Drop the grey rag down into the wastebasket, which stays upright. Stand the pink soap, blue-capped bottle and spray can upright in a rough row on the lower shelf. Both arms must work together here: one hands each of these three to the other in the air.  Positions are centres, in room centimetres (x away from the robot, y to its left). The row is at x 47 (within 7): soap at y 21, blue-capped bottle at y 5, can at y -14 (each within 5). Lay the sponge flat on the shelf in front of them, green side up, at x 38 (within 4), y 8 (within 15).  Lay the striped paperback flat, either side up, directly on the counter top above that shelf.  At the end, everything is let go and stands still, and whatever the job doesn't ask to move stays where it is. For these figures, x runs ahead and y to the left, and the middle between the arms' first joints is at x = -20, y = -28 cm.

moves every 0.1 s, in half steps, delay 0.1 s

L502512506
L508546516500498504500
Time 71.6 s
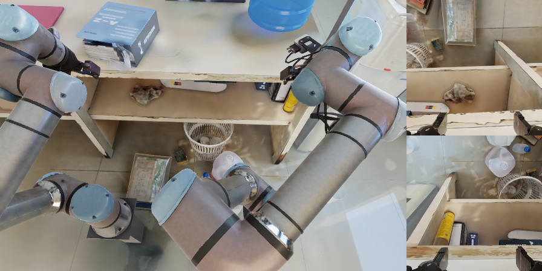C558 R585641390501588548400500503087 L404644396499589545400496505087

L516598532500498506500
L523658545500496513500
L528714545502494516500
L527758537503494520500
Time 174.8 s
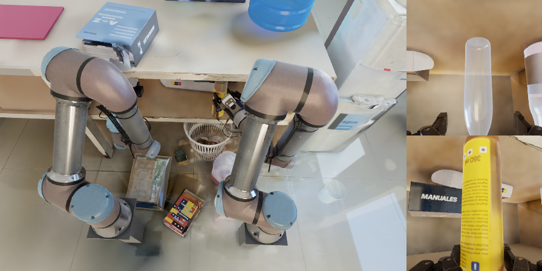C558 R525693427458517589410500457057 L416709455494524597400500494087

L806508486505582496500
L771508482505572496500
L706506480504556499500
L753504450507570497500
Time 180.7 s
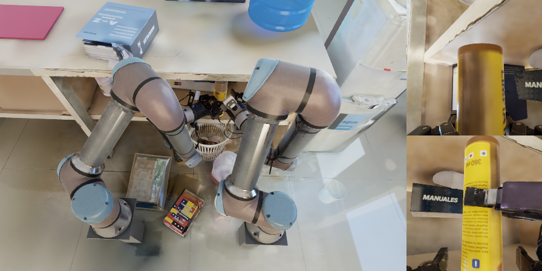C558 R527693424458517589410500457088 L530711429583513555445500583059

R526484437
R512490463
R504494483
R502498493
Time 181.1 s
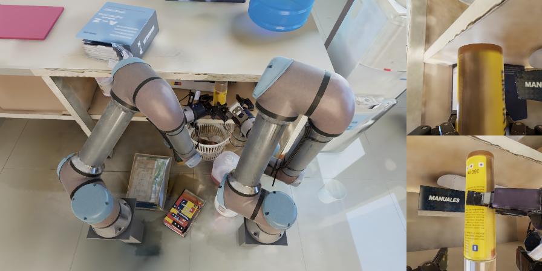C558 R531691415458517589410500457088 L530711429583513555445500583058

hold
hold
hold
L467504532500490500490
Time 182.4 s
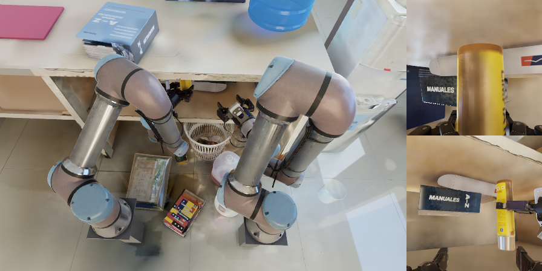C558 R531690415458517589410500457088 L484715462548512587412500548058

L358510549500464500490
L409508530500476500490
L449504517500486500490
L474504510500494500490
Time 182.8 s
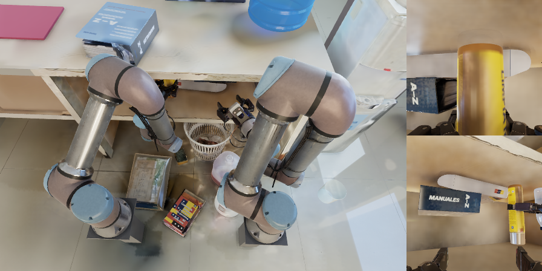C558 R531690415458517589410500457088 L464717469532512594405500532058

L487502505
L494502502
hold
hold
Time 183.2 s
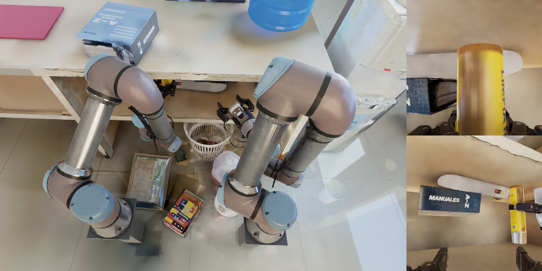C558 R531690415458517589410500457088 L462717470530512595405500530058

hold
L502510499
L502530499
L502540499
L502536499
L502526499
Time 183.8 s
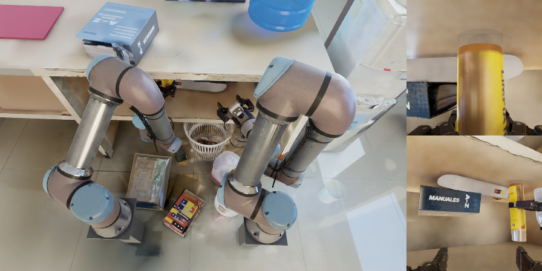C558 R531690415458517589410500457088 L462720470530512594405500531058

L500514500
L500508500
hold
hold
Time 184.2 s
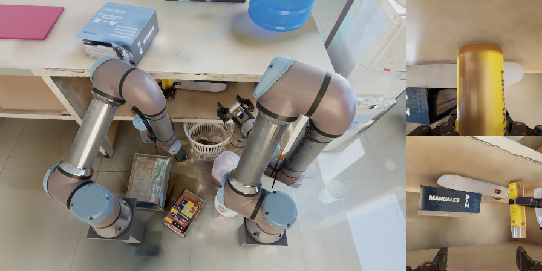C558 R531690415458517589410500457088 L462722470530512594405500531058

hold
R500498500500500500464 L500498500500500500529
R500498500500500500464 L499498498500500500529
R500498500500500500464 L499498498500500500529
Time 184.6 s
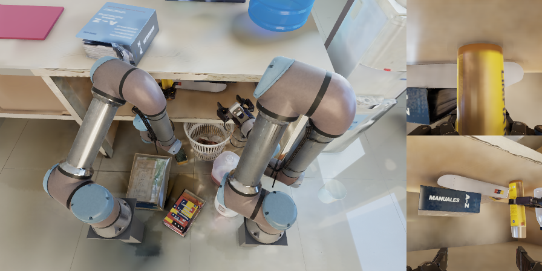C558 R531690415458517589410500457088 L462722470530512595405500531058

L499498498500500500529
R500500500500500500475 L499498498500500500529
R500500500500500500489 L500496500500500500515
hold
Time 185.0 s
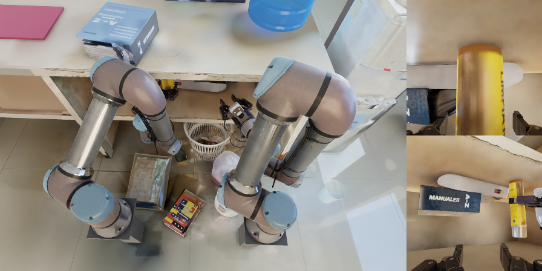C558 R531690415458517589410500457052 L462723470530512594405500531086

hold
hold
hold
hold
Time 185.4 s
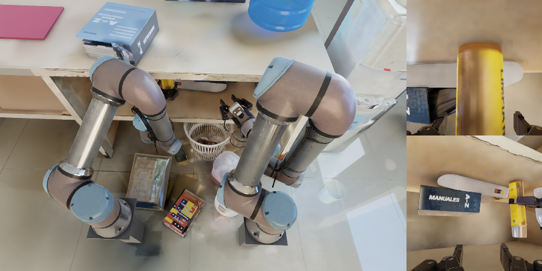C558 R531690415458517589410500457052 L462722470530512594405500531087

L495494476
L479476427
L463454377
L458448366
L464456392
L475470428
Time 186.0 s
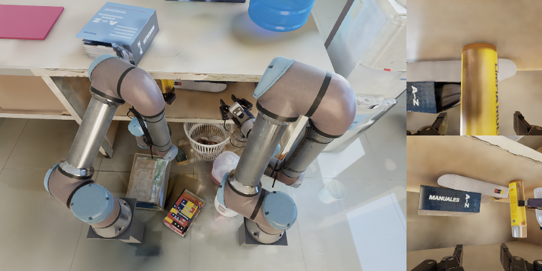C558 R531690415458517589410500457052 L458718459530512594405500531087

L485484461
L492492479
L496496491
L500498496
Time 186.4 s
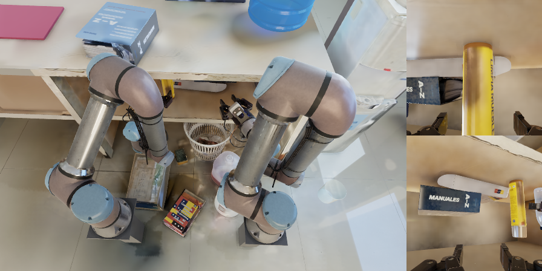C558 R531690415458517589410500457052 L456715452530512594405500531087

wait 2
L501502504
L501502504
L501502504
hold
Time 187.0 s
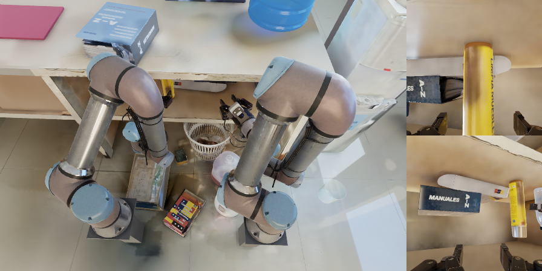C558 R531690415458517589410500457052 L456715451530512594405500531087

hold
hold
L497504499
hold
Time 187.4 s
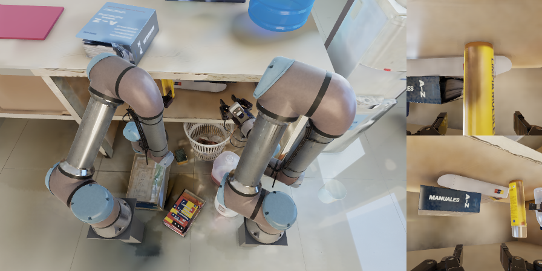C558 R531690415458517589410500457052 L456715452531512594405500531087

hold
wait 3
L512508493496502501500
L543532473486506509500
L585568441474512521500
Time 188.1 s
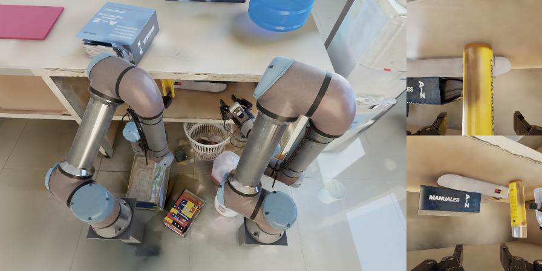C558 R531690415458517589410500457052 L456716451531513594405500531087

L626606397462520536500
L653636351453528552500
L624614370461524544500
L619624338460530558500
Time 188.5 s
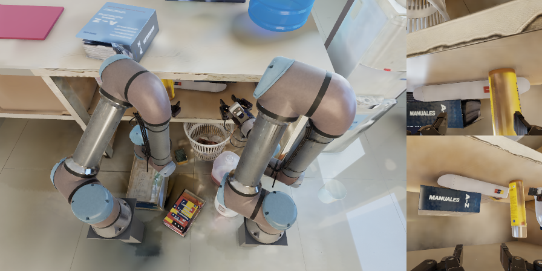C558 R531690415458517589410500457052 L469727441534530589408493538087

L601626313464534569500
L583628288467538583500
L557598327476532567500
L532586330484534570500
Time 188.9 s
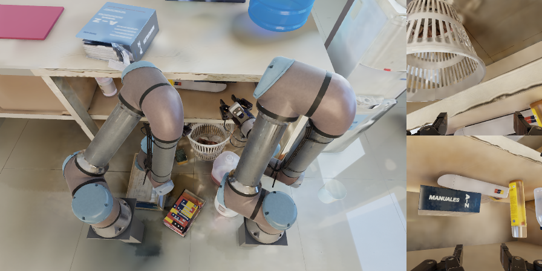C558 R531690415458517589410500457052 L482743420534553577418477552087

L511566346491534567500
L498552364496532563500
L492536392499526554500
L492522428501518536500
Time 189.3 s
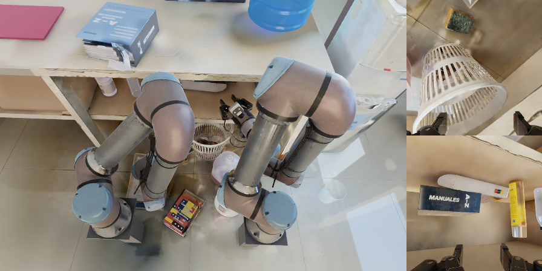C558 R531690415458517589410500457052 L485752400527566570435459564087

L495510459502512523500
L499504479502506510500
L501502491501504504500
L500500496
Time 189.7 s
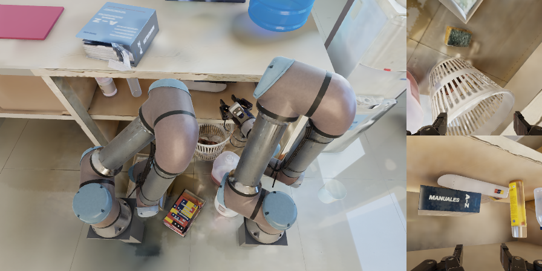C558 R531690415458517589410500457052 L484754394523569568445451568087

hold
hold
L503506501500498500500
L505522509497490497500
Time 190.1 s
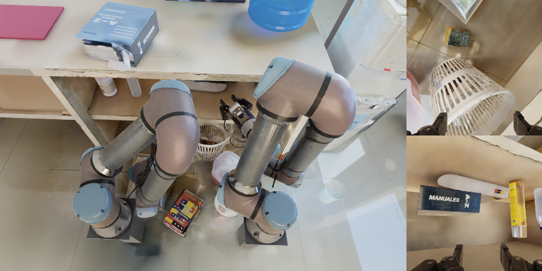C558 R531690415458517589410500457052 L484754393524569568445451568087

L509548518492480490500
L512580527487466483500
L512614538483452477500
L511646547479440472500
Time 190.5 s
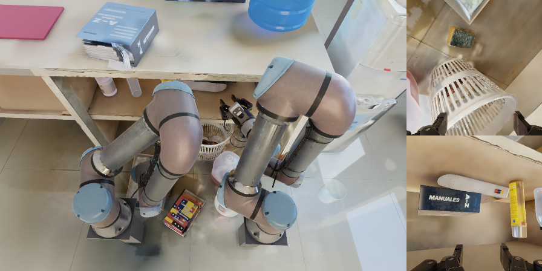C558 R531690415458517589410500457052 L485759395521570568439455565087

L505676554477430466500
L496700559475422462500
L485718561476414460500
L471728560478412459500
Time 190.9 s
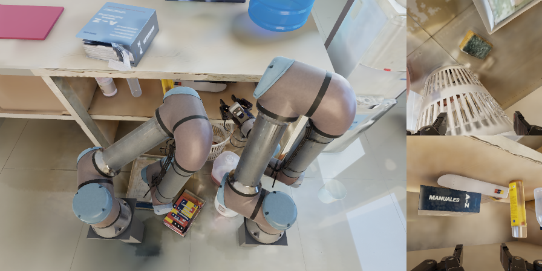C558 R531690415458517589410500457052 L486779401512574566418470549087

L459730556481410460500
L448724549482412464500
L443710541486418467500
L442688533487428471500
